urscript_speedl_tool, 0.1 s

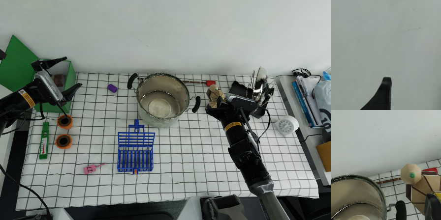R 289 577 353, 2 40 92, 98 16 -9, 15. L -208 562 399, 61 14 78, 42 77 -47, 84. Camera 864, 14 88 46, 99 -16 0

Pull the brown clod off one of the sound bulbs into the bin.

speedl(in_tool([0.059, -0.110, 0.009, 0.46, 0.29, 0.06]), a=5) # right
rq_move(255) # right
speedl(in_tool([0.077, 0.110, -0.018, -0.42, 0.34, 0.14]), a=5) # left
rq_move(38) # left
